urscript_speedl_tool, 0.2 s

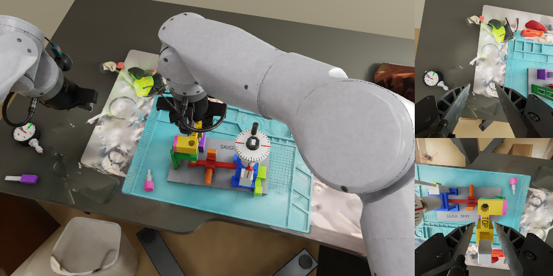R -32 639 372, -1 100 0, -99 -1 13, 36. L -291 624 410, 3 97 25, 100 0 -10, 47. Camera 790, 0 88 48, 100 0 0

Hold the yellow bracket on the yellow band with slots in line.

speedl(in_tool([-0.002, 0.002, 0.036, 0.01, -0.01, -0.01]), a=5) # right
rq_move(144) # right
speedl(in_tool([0.000, 0.000, 0.000, 0.00, 0.00, 0.00]), a=5) # left
rq_move(109) # left
